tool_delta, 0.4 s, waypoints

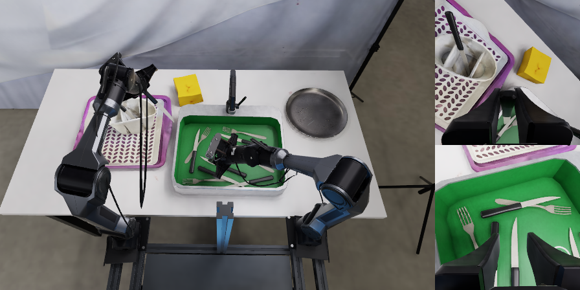R -13 852 409, -55 77 33, 39 -12 91, 31. L -252 682 576, -4 83 55, 76 -33 56, 16. Camera 974, 0 88 47, 100 0 0

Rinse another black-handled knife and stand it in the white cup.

R447507502511461503501 L568466509510509502484
